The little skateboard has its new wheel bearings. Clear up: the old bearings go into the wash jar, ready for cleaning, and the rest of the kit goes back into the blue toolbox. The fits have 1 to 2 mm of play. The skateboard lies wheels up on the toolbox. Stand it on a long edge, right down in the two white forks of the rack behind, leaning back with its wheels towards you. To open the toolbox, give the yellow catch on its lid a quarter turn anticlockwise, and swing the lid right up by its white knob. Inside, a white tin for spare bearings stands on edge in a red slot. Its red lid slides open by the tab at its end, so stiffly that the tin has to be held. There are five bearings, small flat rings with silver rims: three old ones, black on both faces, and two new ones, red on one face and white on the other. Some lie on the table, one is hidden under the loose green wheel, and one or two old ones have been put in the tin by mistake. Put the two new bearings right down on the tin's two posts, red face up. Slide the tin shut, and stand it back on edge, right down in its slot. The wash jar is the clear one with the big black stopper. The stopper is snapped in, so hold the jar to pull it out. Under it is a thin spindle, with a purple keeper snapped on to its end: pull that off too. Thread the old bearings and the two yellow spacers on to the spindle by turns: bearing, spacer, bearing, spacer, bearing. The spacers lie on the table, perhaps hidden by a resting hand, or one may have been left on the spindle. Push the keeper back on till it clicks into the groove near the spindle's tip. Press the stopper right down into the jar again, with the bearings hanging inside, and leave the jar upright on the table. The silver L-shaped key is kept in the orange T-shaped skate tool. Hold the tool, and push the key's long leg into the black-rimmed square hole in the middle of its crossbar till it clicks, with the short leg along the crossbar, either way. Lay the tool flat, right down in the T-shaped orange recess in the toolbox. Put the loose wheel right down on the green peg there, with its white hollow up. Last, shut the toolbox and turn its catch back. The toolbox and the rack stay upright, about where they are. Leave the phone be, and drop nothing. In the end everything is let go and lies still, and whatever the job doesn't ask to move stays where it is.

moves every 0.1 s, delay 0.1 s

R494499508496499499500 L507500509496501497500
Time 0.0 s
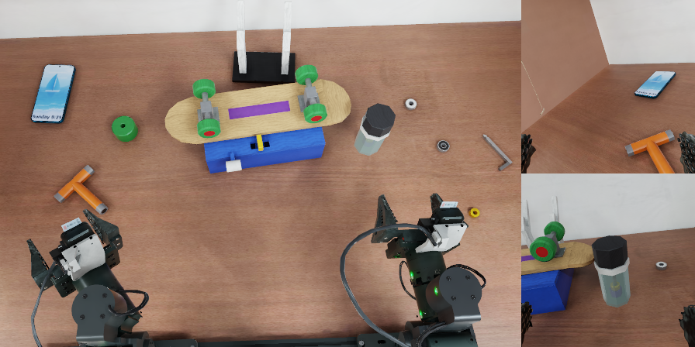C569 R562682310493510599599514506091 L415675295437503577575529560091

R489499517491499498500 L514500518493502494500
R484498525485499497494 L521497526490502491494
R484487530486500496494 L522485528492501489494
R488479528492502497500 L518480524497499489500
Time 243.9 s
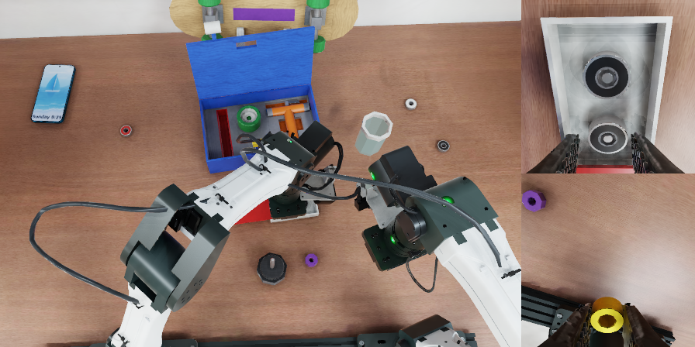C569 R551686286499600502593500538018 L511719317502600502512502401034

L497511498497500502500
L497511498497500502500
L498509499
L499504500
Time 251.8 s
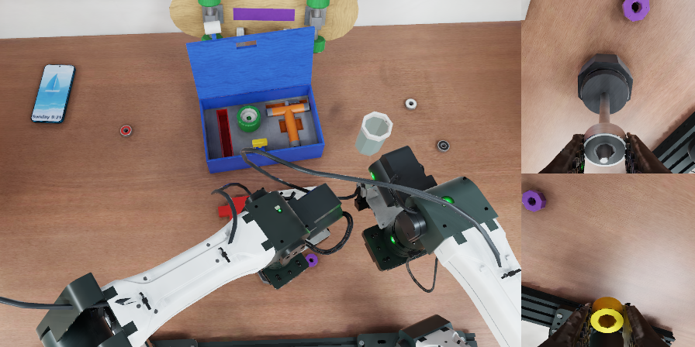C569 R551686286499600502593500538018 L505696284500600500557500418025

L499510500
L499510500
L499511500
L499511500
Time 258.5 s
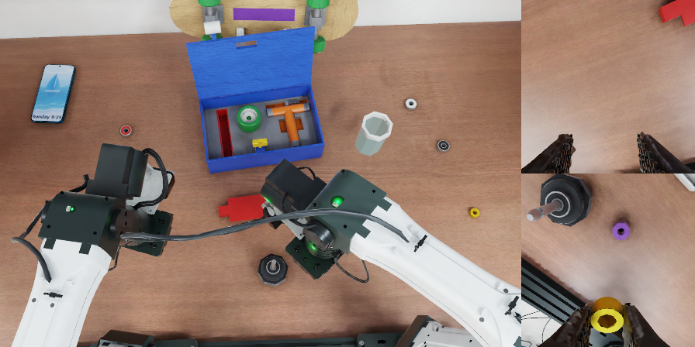C569 R520684284501600499568500573018 L450683296502598521596503474041

R467491502502487502490 L483501503504497496500
R464491501501485501490 L481501503504496496500
R477494501501489501490 L490499502503499497500
R480497501501491501490 L498498501502502497500
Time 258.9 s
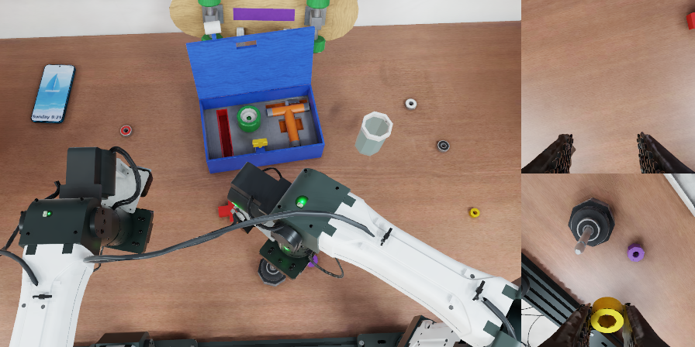C569 R511683285500600500559500581018 L444684297503597523598502480041

R481498500501491501490 L502497500502502498500
R480499500501491501490 L501497500502502498500
R483499500501493501490 L501497500502501498500
R488501501501495501490 L501497500502501498500
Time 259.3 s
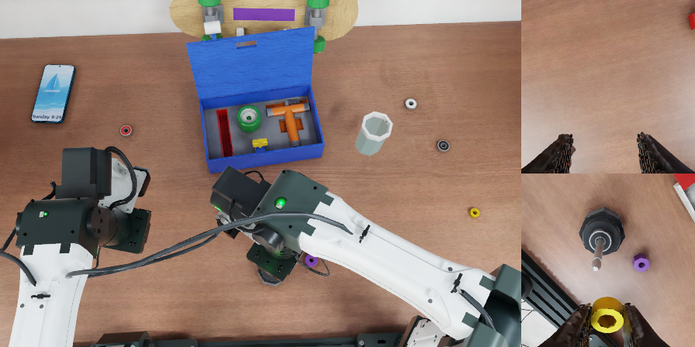C569 R507684284501600499553500585018 L444684297503597523598502479041

R491502502502496502490 L502498500
R493504502501497502490 L501499500
R496507500
R499510499
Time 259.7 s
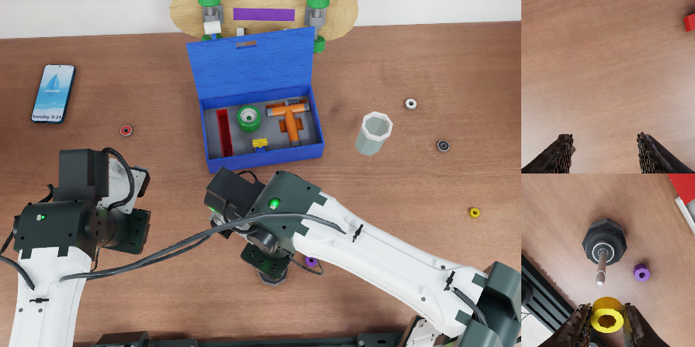C569 R504685285498600501552500585018 L444684297505597524598500478041

R501511498
R501507498
R501504498
R500503498
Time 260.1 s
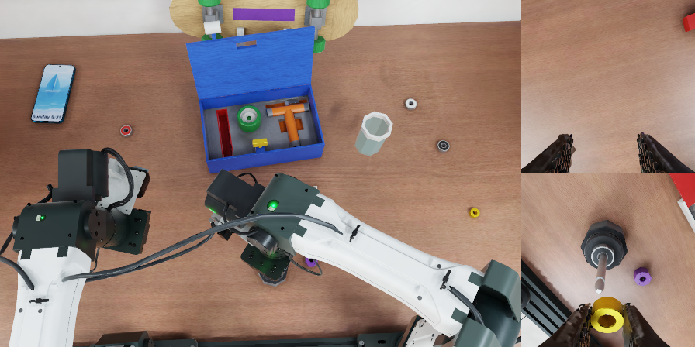C569 R504687285498600501552500586018 L444684297505597524598500478041

R500503498
R500502498
R500502499
hold
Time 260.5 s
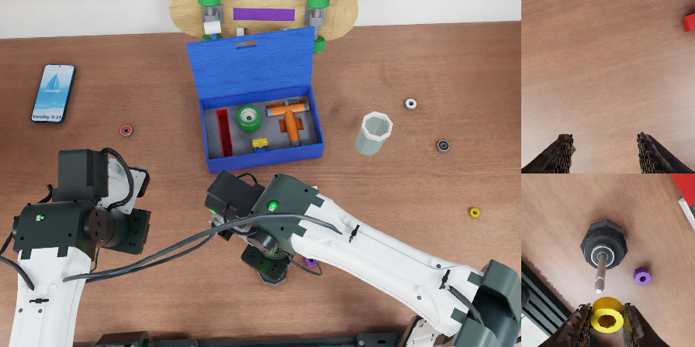C569 R505687285499600501551500586018 L444684297505597524598500478041

hold
hold
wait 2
R500504498
R500506497
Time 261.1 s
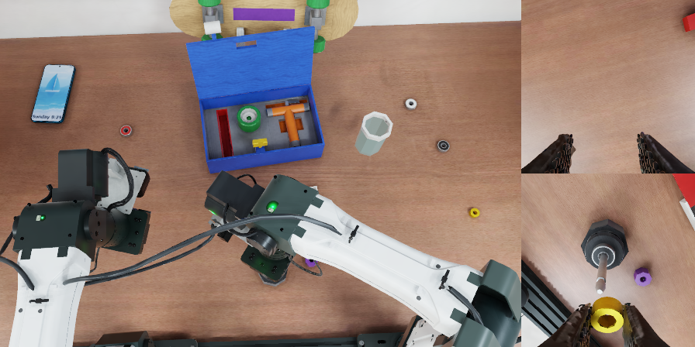C569 R504688285499600501550500586018 L444684297505597524598500478041

R501508496
R501504498501501501490
R501504498
R501503498
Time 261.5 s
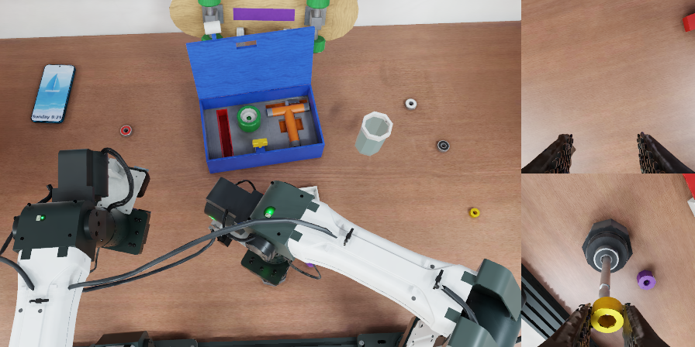C569 R505691284499600500549500587018 L444684297505597524598500478041

R502502497
R502499498501502502490
R501495499502502502490
R500493500502502503490
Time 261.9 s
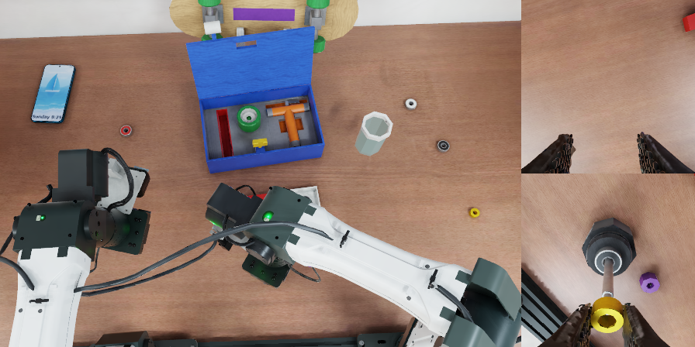C569 R505694283500600500549500587018 L444684297505597524598500478041

R500492500502502503490
R501492500502503502490
R501492500502503502490
R501493501501502502490
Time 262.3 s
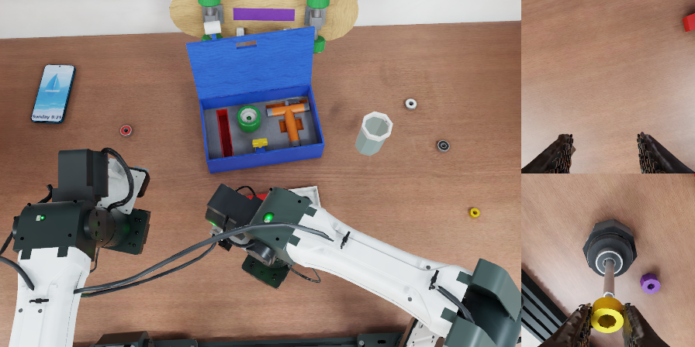C569 R505693283499600500550500587018 L444684297505597524598500478041

R501495501
R501498501
hold
hold
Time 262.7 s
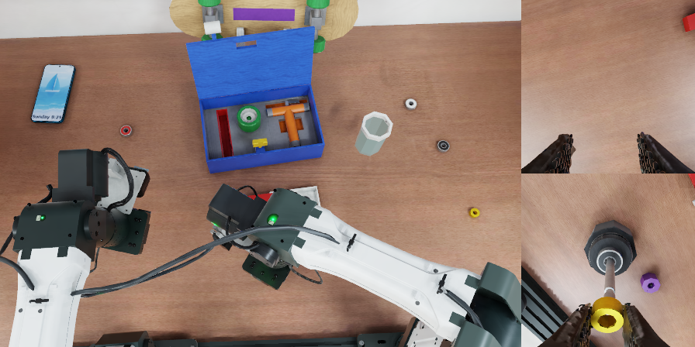C569 R505692283498600501550500586018 L444684297505597524598500478041

hold
R501502501
R501505501
R502506500
R501508500
R500509501
R501510500
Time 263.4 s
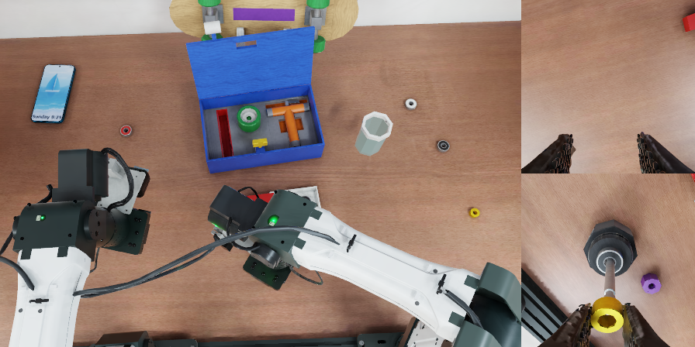C569 R505694283498600501550500586018 L444684297505597524598500478041

R501510500
R501511500
R501510500
R501511500
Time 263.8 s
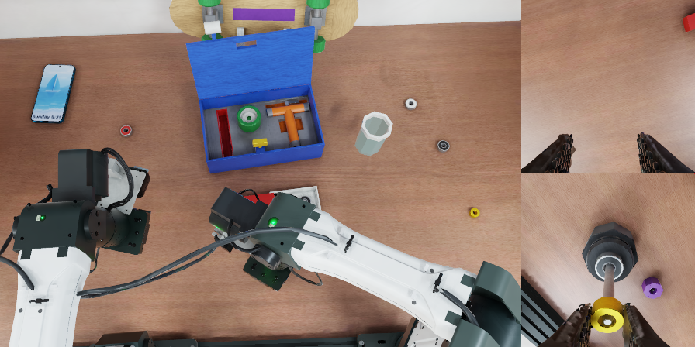C569 R505696283497600501550500586018 L444684297505597524598500478041

R501511500
R501511500
R501511500
R501512500
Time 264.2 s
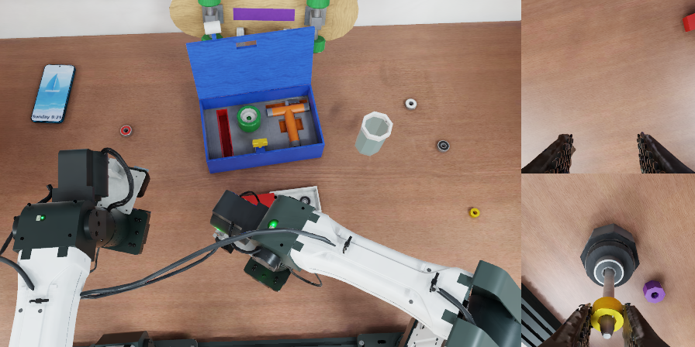C569 R505698283497600502550500586018 L444684297505597524598500478041

R501512500
R501513500
R501514500
R501513500
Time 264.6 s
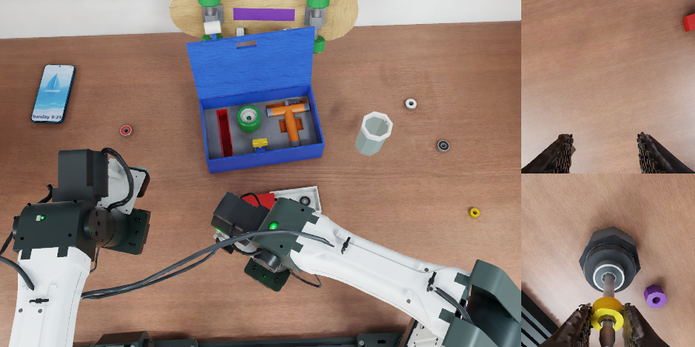C569 R505700283496600502550500586018 L444684297505597524598500478041

R502514499
R501516500
R502515499
R502516499
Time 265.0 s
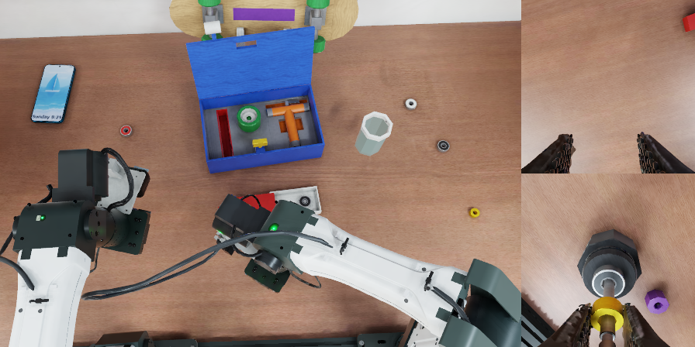C569 R505702283496600502550500586018 L444684297505597524598500478042

R501517499
R501517499
R502517499
R502518499
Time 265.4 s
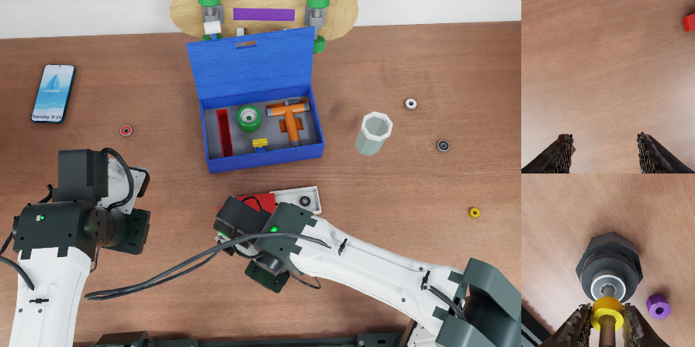C569 R504704283495600503550500587018 L444684297505597524598500478042

R502518499
R502515499499500497490
R502513499499500497490
R502511500
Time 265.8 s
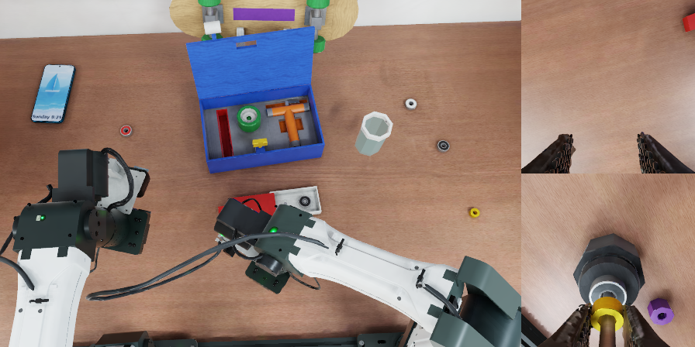C569 R504706283495600503550500586018 L444684297505597524598500478042

R502511500499500497490
R502510500499500497490
R502510500499500497490
R502509500
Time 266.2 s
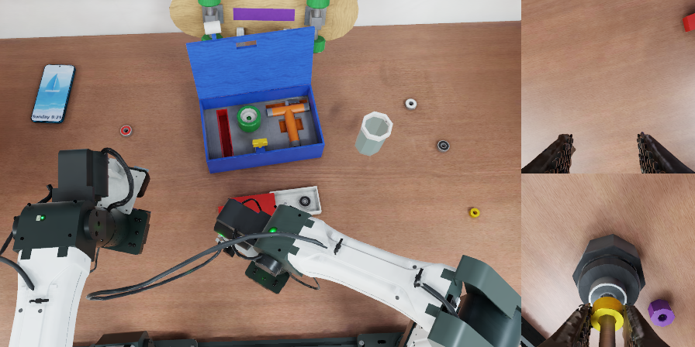C569 R505707283496600502550500586018 L444684297505597524598500478042

R502506500
R501503500
hold
hold
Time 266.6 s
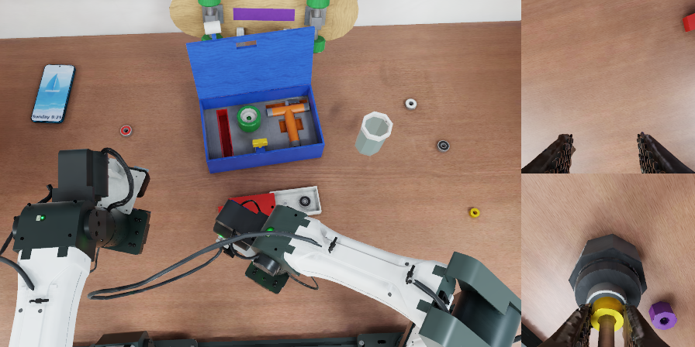C569 R505708283498600502550500586018 L444684297505597524598500478042

hold
hold
R500500500500500500514
R500500500500500500513
R500500500500500500510
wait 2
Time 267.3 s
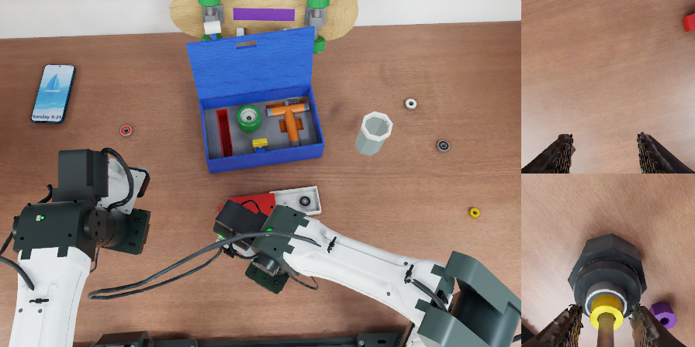C569 R505708283498600502550500586030 L444684297505597524598500478042

hold
R494494503501500502500
R489489507502500504500
R490477506502500504500
R491465505502500504500
R495455504502500503500 L509502503499502500500
R498449504502501504500 L519504506498503501500
R500446504503502505500 L525506508498504501500
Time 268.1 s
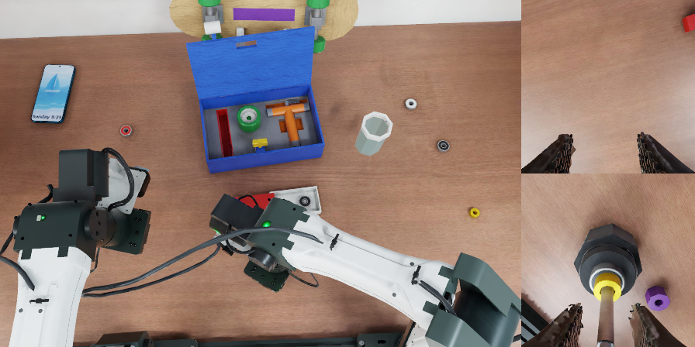C569 R506700282502600499550500586030 L446684298505597524597501476042

R509451509505506508500 L530508510497503501500
R520459515506510509500 L534509512497503501500
R529464517507513508500 L538510513496503502500
R524472513506510506500 L529505512497501501500
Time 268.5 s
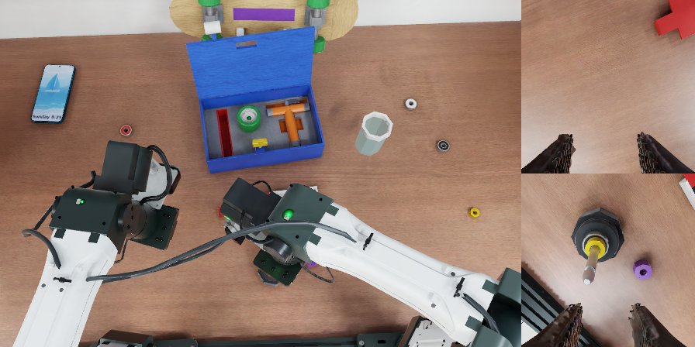C569 R512688285497600503558499582030 L457689300506598519595500468042

R528481511505511505506 L530502514499501501500
R534487511504512504506 L534499518500502501500
R540488512504514504500 L542501520500504501500
R529489508504510503500 L531500516
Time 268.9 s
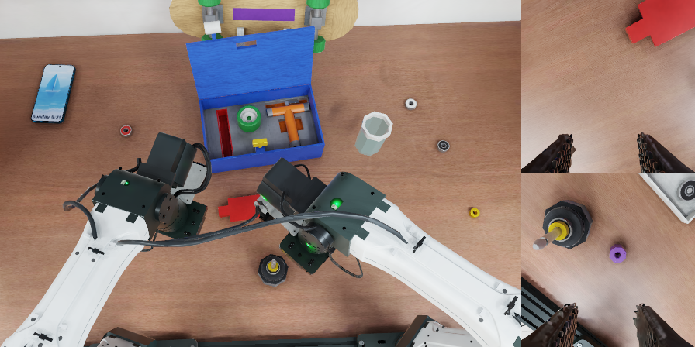C569 R522684289494600508569499572035 L468692303505599514593500463042

R529491507504509503500 L531501516500502501500
R533493508504510503500 L535501517500503501500
R539491511505512504500 L543503519499505501500
R528491508505507503500 L533502514499503501500
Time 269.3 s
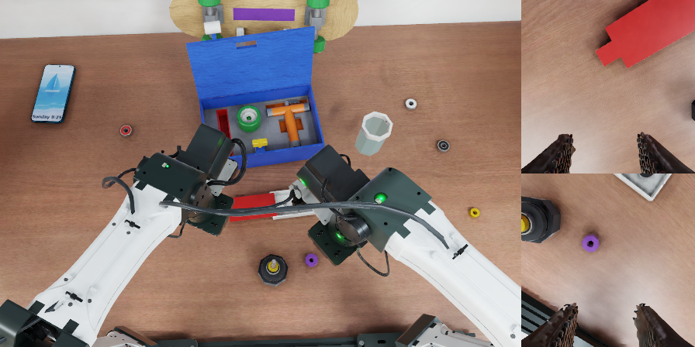C569 R533683293494599512579498561035 L478695306504599511591501458042

R527493507505507503506 L533501515500503501500
R531496508504508503506 L537502516500504501500
R537495511505511504500 L544504517499506501500
R525494508505506504500 L534503512499504501500
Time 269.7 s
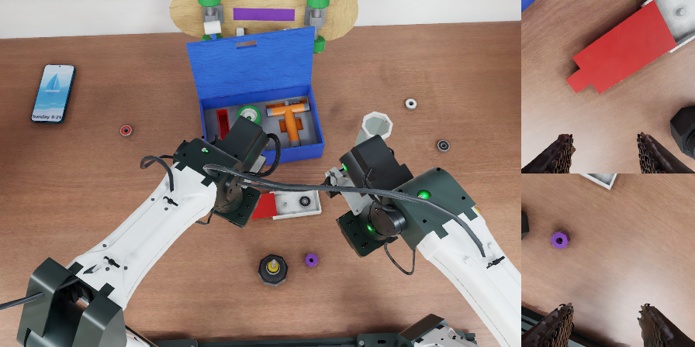C569 R544682296495599516587497549041 L489697311504600508588501453042

R524498507505505504500 L534503512498504501494
R528501509505506505500 L537504513498504501494
R534503510505509505500 L545507515498506501500
R522500507504505504500 L534506509498504501500
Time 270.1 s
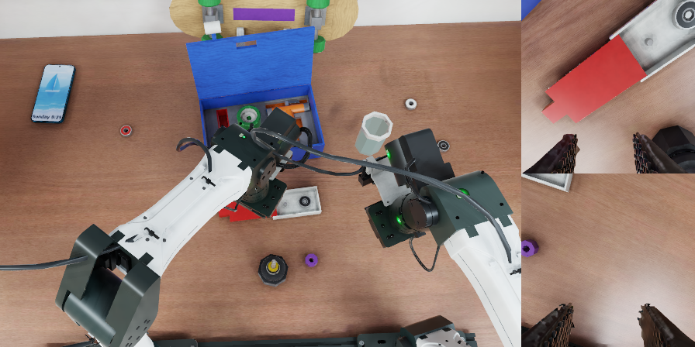C569 R555684300495598521593497536041 L499699315502600505585501448036

R515499504504502504500 L535505509498504501500
R513499505504502504500 L539504511498505500500
R515499505504503504500 L545507513498506500500
R510498503504501503500 L535508507497505500500
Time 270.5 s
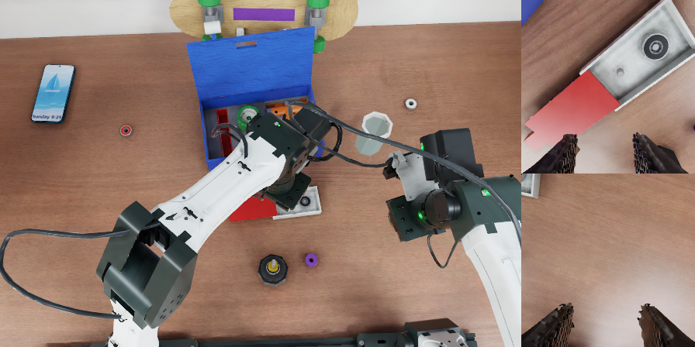C569 R562685302495597523596498529041 L510702319501600504582501443036

R503497501503499503500 L530509505498504500500
R498496500503497503500 L526509505498504500500
R497495501503497502500 L525511504498504500500
R497495501503498502500 L522511502498504500500
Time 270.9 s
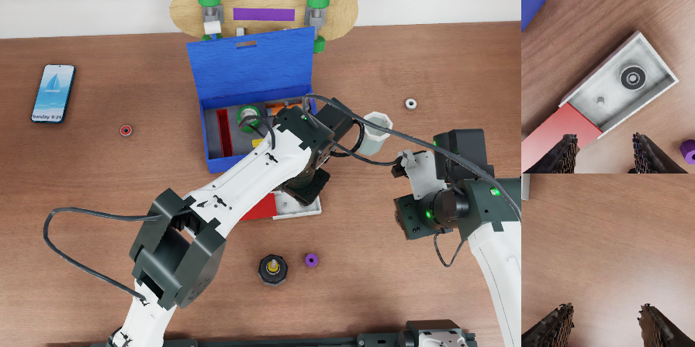C569 R563686302495597523596498529041 L517705321500600502581502441036

R497495501503498502500 L516511499498503500500
R498495501503498502500 L513510498
R498496500503498502500 L510510497
R499497500 L509511497
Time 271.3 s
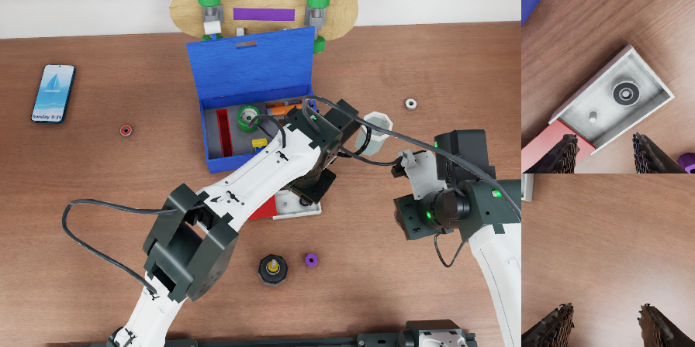C569 R563685302493597525595499530041 L518707322499600501580502440036

L509513496
L507516494
L506516493497502501500
L504515492497502501500
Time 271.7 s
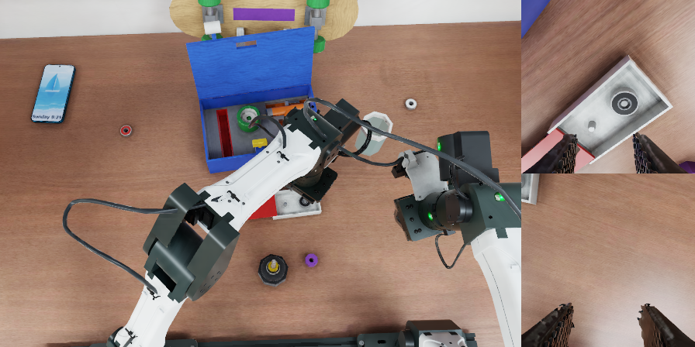C569 R563684302492596526595500531041 L519708323500600503580502440036

L505513492497502501500
L504511491497502501500
L505509492497502501500
L505509492497502501500
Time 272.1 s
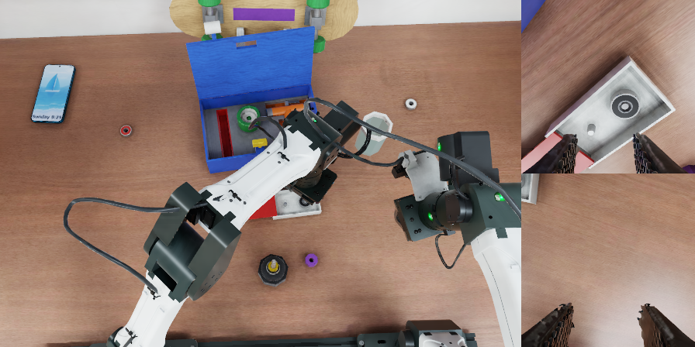C569 R563684302492596526595500531041 L519709323500600503580502440036

L504508493497501501500
L503505495
L501502498
hold
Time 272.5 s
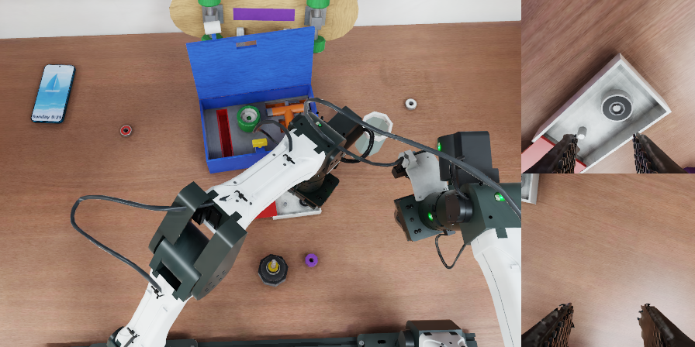C569 R563684302492596526595500531041 L520712321499600500579501439036

hold
hold
L502503500
L503507499
L503509497
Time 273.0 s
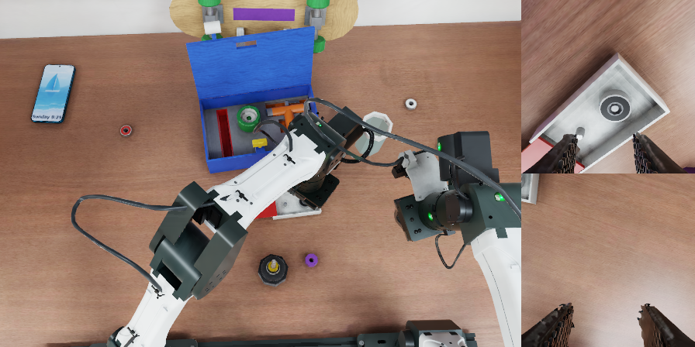C569 R563684302492596526595500531041 L521712321499600500579501439036

L502509497
L501510497
L500511497
L500512497
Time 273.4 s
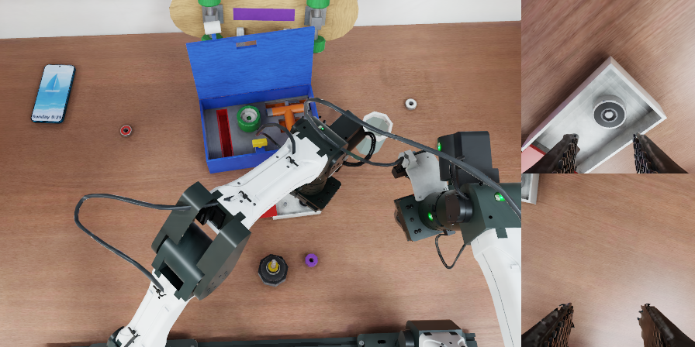C569 R563684302492596526595500531041 L522714320500600500579500438036

L500512496
L500509497
L499506498
L499504499
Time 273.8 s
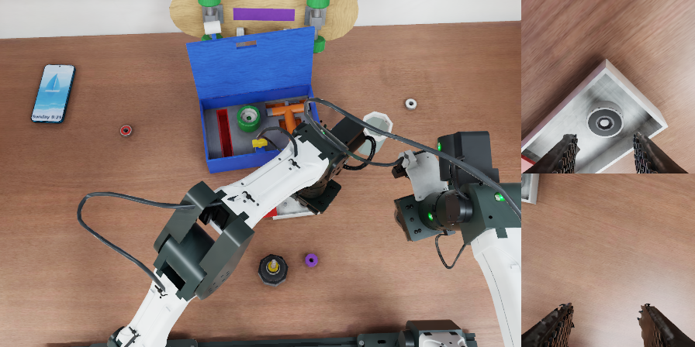C569 R563684302492596526595500531041 L522716320499600500579501438036

L499503499
L499503499
L499503499
L499502499
hold
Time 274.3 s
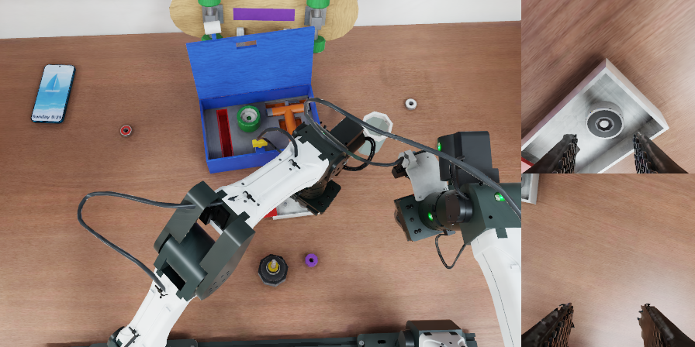C569 R563684302492596526595500531041 L522717319499600500579501439036

hold
hold
hold
L501503501
L501506502
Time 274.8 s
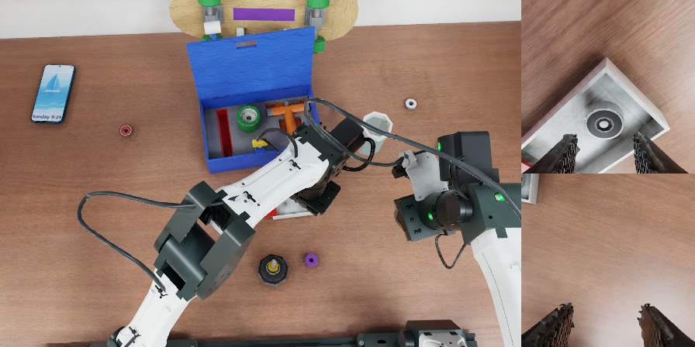C569 R563684302492596526595500531041 L522717319499600500579500439036

L501508502
L499510500
L499510500
L499510500
